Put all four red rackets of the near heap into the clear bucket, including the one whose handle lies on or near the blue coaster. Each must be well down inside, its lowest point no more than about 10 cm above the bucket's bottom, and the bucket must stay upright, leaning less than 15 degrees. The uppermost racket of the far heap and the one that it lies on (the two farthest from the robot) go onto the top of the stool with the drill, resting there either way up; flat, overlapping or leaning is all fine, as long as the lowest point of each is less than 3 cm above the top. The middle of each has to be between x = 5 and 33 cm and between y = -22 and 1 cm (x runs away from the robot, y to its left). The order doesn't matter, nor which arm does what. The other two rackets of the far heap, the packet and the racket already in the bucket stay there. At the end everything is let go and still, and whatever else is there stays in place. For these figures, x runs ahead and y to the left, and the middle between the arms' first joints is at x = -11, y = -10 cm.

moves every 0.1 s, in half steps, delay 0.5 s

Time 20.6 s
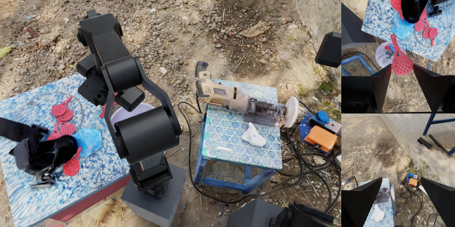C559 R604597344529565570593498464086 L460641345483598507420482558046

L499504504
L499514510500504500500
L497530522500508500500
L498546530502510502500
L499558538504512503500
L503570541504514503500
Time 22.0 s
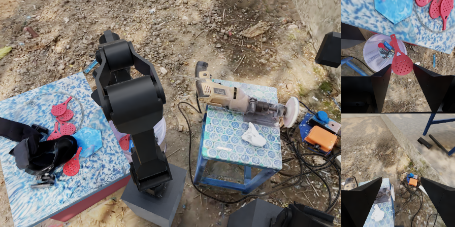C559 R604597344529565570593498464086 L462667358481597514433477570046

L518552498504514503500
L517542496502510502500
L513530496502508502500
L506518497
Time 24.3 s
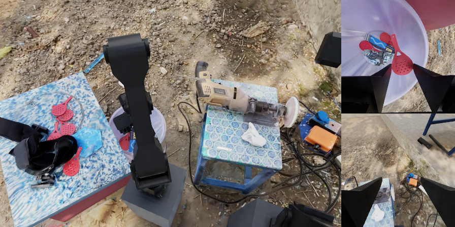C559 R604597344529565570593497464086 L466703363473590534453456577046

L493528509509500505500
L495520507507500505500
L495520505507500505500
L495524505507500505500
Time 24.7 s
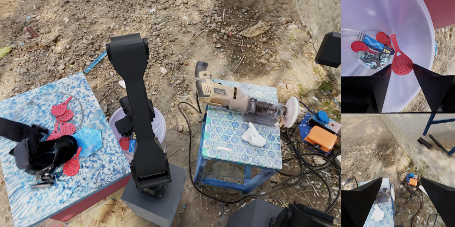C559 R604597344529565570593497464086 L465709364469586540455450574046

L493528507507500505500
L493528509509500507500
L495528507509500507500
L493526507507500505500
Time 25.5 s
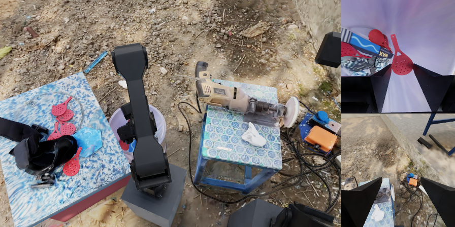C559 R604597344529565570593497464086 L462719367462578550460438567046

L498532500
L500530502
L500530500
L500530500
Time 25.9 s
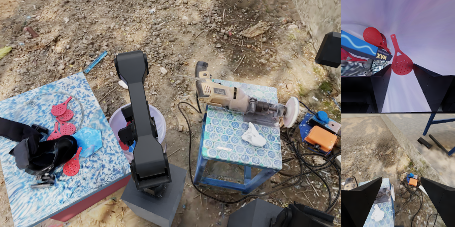C559 R604597344529565570593497464086 L461724368460575552462434565046

L498530502
L498528502
L500516500500502498518
L500506500500502500518
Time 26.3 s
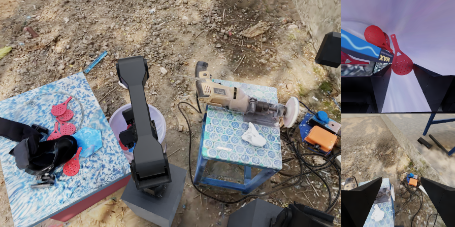C559 R604597344529565570593497464086 L461730368460575552462434565046

L500502500500500500511
hold
hold
hold
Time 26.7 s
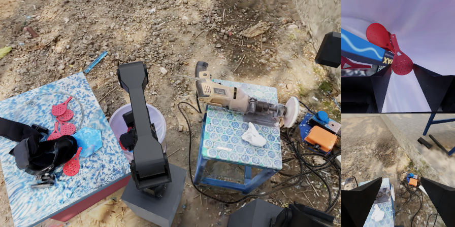C559 R604597344529565570593497464086 L461735368460575553462434565052

hold
L502486500
L502472500
L506444497
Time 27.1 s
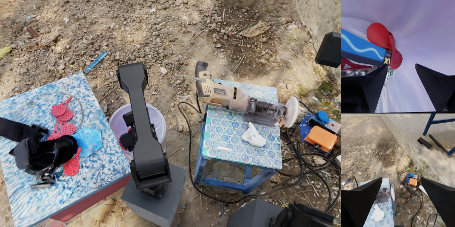C559 R604597344529565570593497464086 L461735368461575553462434565063

L507420495
L509400493
L509388493
L511382493500500500460
L511382493500500500460
L511384491489508507472
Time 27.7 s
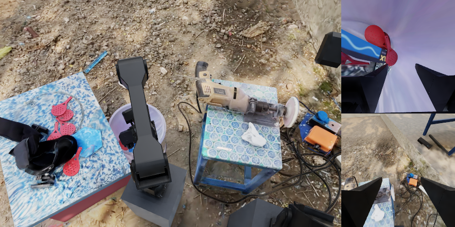C559 R604597344529565570593497464086 L461725368461575553462434565063

L509384491478516515493
L491390475473522519509
L469396457473522519500
L450414437472522516500
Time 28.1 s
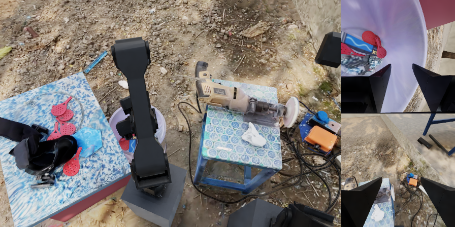C559 R604597344529565570593497464086 L463701368460575553462434565027

L443426428470522516500
L440434423472522514500
L438438423472524512500
L436440421472524510500
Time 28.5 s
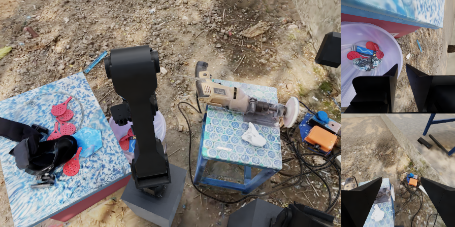C559 R604597344529565570593497464086 L461679363459579546478443579018

L436438421472524510500
L438438423472526510500
L438438423472526510500
L462464454483516506500
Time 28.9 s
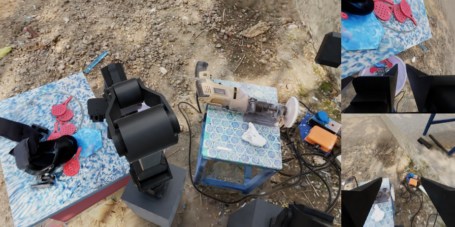C559 R604597344529565570593497464086 L449665348458583536496458591018

L488488486494506501500
hold
hold
hold
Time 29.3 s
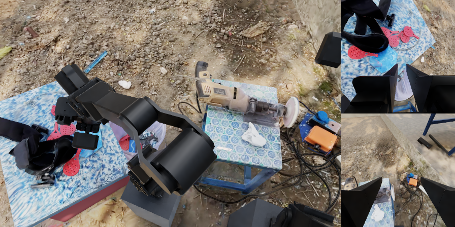C559 R604597344529565570593497464086 L437653333459587528515476596018

hold
hold
L498502498496506501500
L497506495490512501500
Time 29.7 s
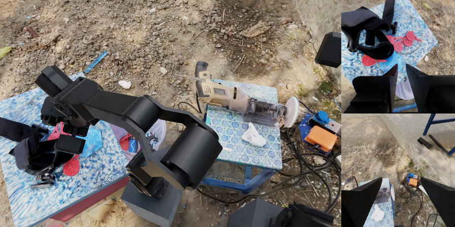C559 R604597344529565570593497464086 L435651331460587527517478596018

L497508495482518500500
L497510495478522501500
L495512495474526500500
L493516493472532500500
L493518491468538498500
L493520491466542497500
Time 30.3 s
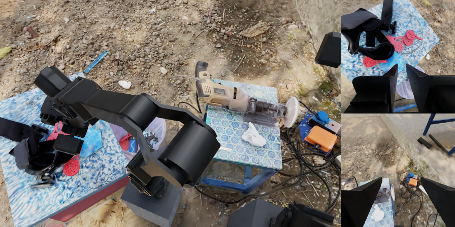C559 R604597344529565570593497464086 L435652330462589525524484596018

L491520491464544495500
L493522489463548493500
L493522489463550491500
L493522489463550491500
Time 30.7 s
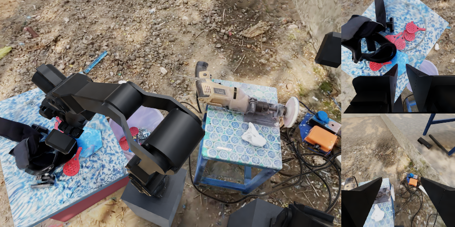C559 R604597344529565570593497464086 L434655329467593515546502589018

L491522489465552489500
L493522489466554485500
L493522489468552484500
L493520489470550484500
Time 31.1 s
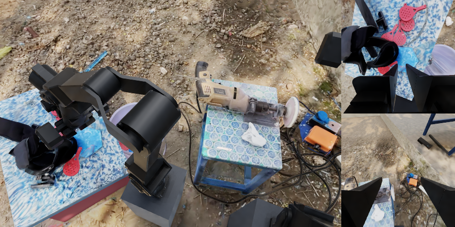C559 R604597344529565570593497464086 L432659327474596504569516570018

L493520489472548484500
L495518491474546482500
L497518492478540483500
L497514494482536483500
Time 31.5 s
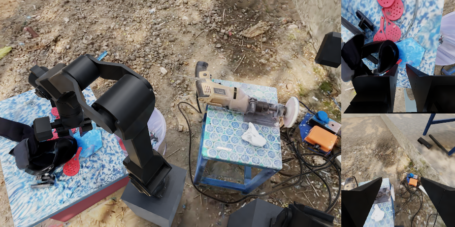C559 R604597344529565570593497464086 L431664325483598488593520531018

L497514494484530486500
L497510494487524488500
L497508495491518491500
L498504498495510495500
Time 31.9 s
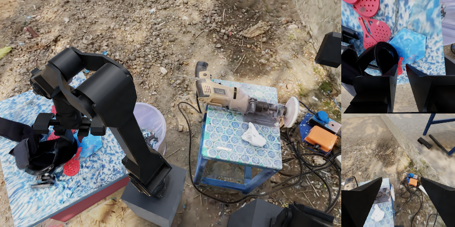C559 R604597344529565570593497464086 L431668323489596476599510497018

hold
hold
hold
hold
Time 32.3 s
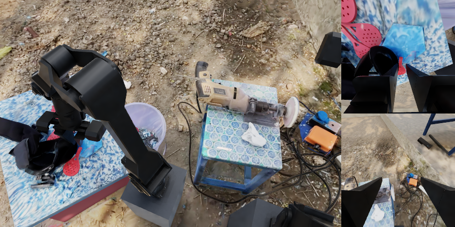C559 R604597344529565570593497464086 L430670322493595470598501478018

hold
L502510502506502499500
L502530502520502499500
L505546505533502498500
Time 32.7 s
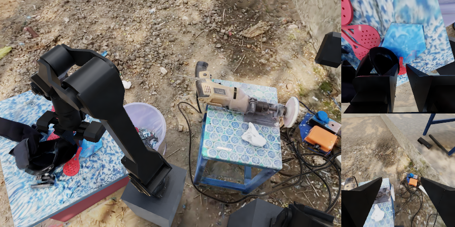C559 R604597344529565570593497464086 L430670322493595469597500477018

L505536505529502498500
L504516503514502500500
L502506500
L504504501
L502504500
L502506500
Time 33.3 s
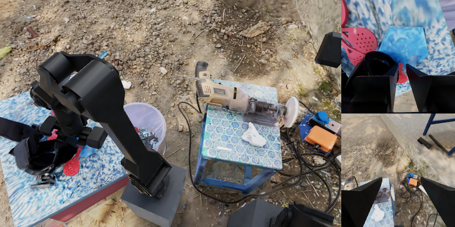C559 R604597344529565570593497464086 L431676322493599485597503477018

L502504500
L504504501
L502504500
L502506500
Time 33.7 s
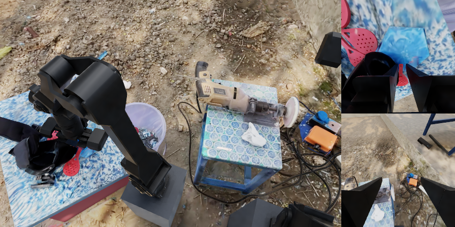C559 R604597344529565570593497464086 L431676322492599486597504476018

L504498501
L506492503
L506496503
L503502505
L500506502
L502508500
L502506500
L502504500
hold
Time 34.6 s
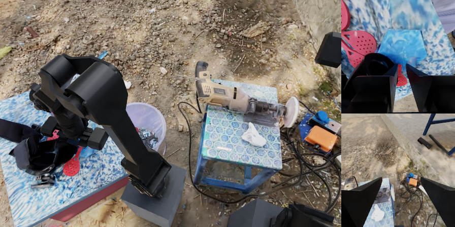C559 R604597344529565570593497464086 L431676323493599487597503476018

hold
hold
L499502496
L497502494
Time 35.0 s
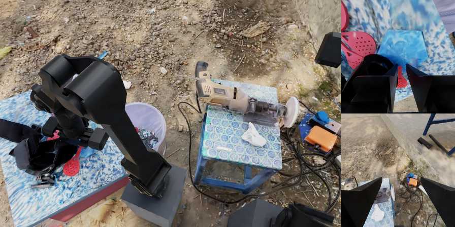C559 R604597344529565570593497464086 L432677323493599487597503476018

L499502494
hold
L505500497502500498500
L509500495
L511502495504500499500
L508500497
L506500497504500499500
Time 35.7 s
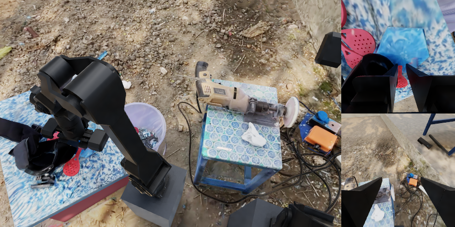C559 R604597344529565570593497464086 L431677322493599487597503476018

L501500496508500499500
L496500497512502498500
L494498497508502499500
L496498497506502499500
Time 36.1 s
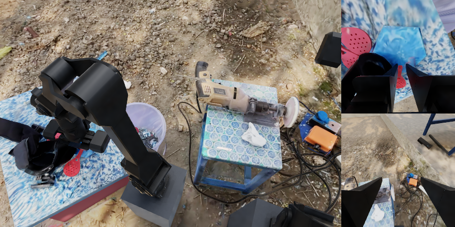C559 R604597344529565570593497464086 L433677322495599489597503477018

L497500494506500499500
L495500491506500499500
L495500491506500499500
L497500494
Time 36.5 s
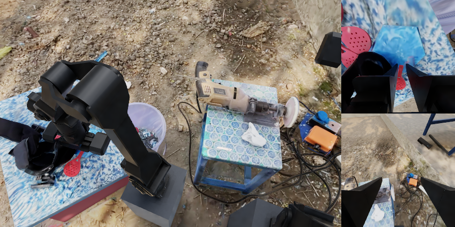C559 R604597344529565570593497464086 L433677321496600495597503476018

hold
hold
hold
hold
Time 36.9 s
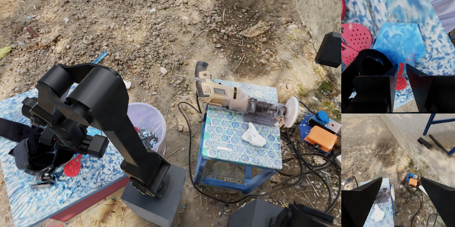C559 R604597344529565570593497464086 L432678320497600499597503476018

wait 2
L500500500502500500482
L500500500502502500482
L500500500500500500493
L500500500500500500494
L500500500500500500494
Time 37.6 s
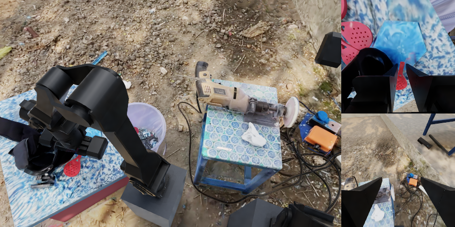C559 R604597344529565570593497464086 L432677319497600500597503477018

L514490498
L531480496
L553456493
L566436491
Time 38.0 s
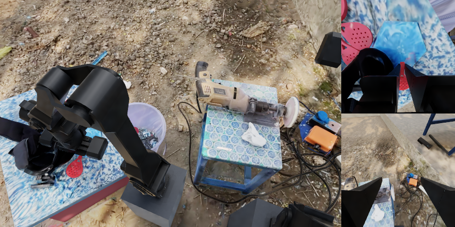C559 R604597344529565570593497464086 L432677320497600501597503476007

L562422523505512507494
L553418554510524515494
L550424576513532520494
L556432580514532518494
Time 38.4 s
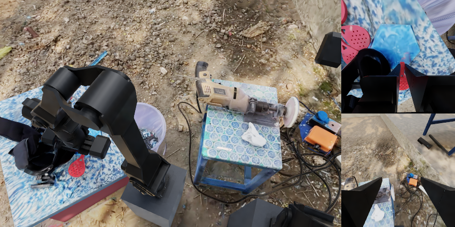C559 R604597344529565570593497464086 L437673319496600501597504476007

L557436583516530516494
L559436583516530516494
L559438583518530515494
L559438585518530513494
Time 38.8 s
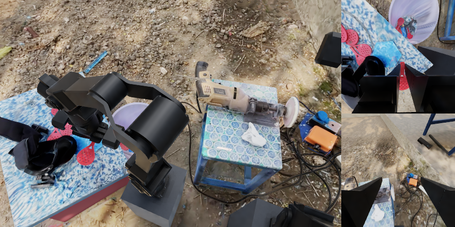C559 R604597344529565570593497464086 L448659325490599505593511466007

L533462551511518508494
L512488516504506503494
hold
hold
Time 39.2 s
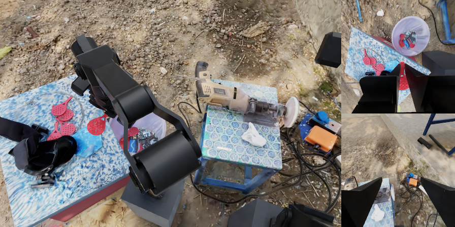C559 R604597344529565570593497464086 L460645344480596520580528446007

hold
hold
L500504502
L499510510
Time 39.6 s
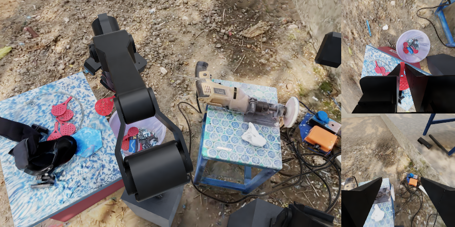C559 R604597344529565570593497464086 L464640351479594527574533442007

L497520520502502500494
L498534528504504501494
L499544534504506501494
L499554538504508501494
L503562541506508503494
L504566541508508503494
L509572538506508501494
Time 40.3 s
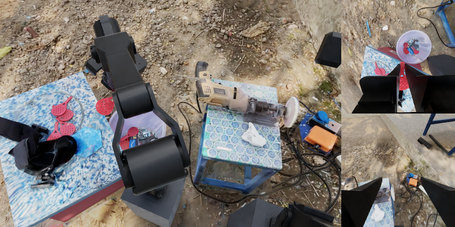C559 R604597344529565570593497464086 L464644354479594528574534441007

L510574532506508501494
L513574526508510503494
L515572520508510503494
L518570513508510501494
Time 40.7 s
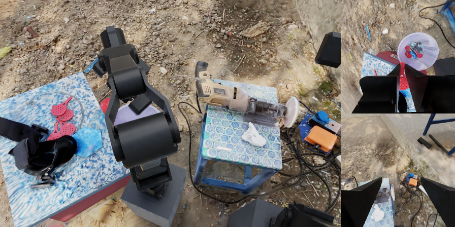C559 R604597344529565570593497464086 L465656362480592533569537438007

L519566507506510501494
L520560501506510501494
L521552497506508503494
L519546491506508501494
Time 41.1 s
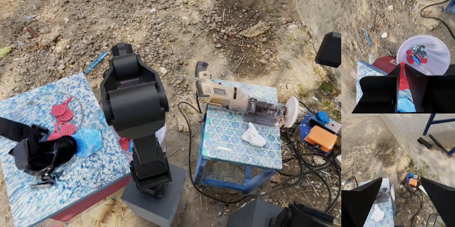C559 R604597344529565570593497464086 L467671366480590538565541436007

L517538490506508501494
L514530490506506501494
L512522489504504501494
L509516491
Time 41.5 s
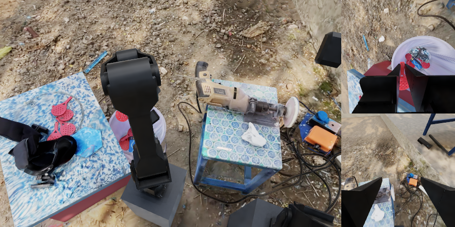C559 R604597344529565570593497464086 L471683367482589543560544434007

L506508497502502500494
L502504498
hold
hold
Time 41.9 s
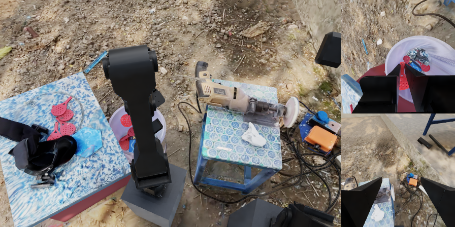C559 R604597344529565570593497464086 L474689364484587547557547433007

hold
hold
L500502502
L495512509
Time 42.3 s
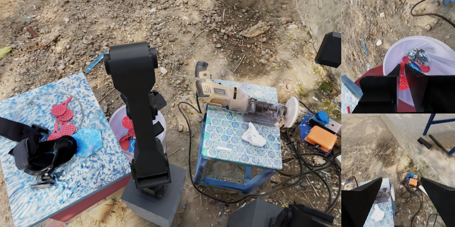C559 R604597344529565570593497464086 L475691364484586548556548433007

L489522521504500503494
L484532528510500503494
L480542530512500502494
L478550527510500501494
L478556525512502504494
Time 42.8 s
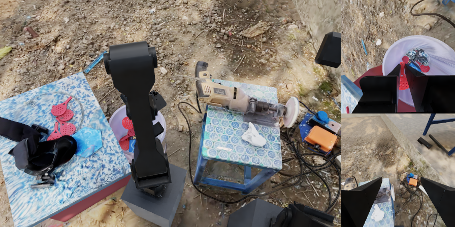C559 R604597344529565570593497464086 L475692364484587547557547433007

L479560517512500504494
L481558509512500504494
L484552502510500503494
L486544496508500503494
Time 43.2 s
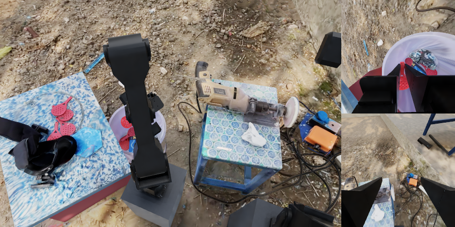C559 R604597344529565570593497464086 L471700369483583553556552436007

L491534495506500503494
L494520497
L500508500
hold
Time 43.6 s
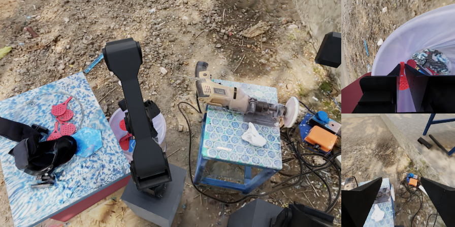C559 R604597344529565570593497464086 L467712371481579559554558440007

hold
hold
hold
hold
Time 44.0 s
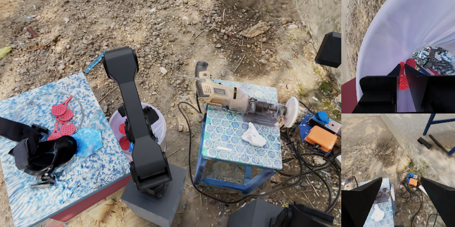C559 R604597344529565570593497464086 L466716370480577561554560441007

L498512500
L498524500
L498530500
L498530500
L498530500
L498530500
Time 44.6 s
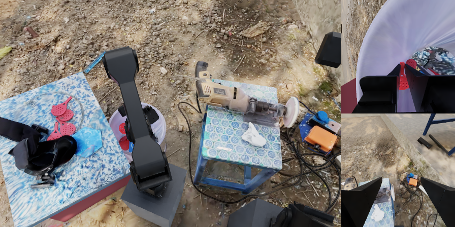C559 R604597344529565570593497464086 L466717370480577561554560441007

L496528501
L498528502
L498518500502500500517
L500506500502500500517
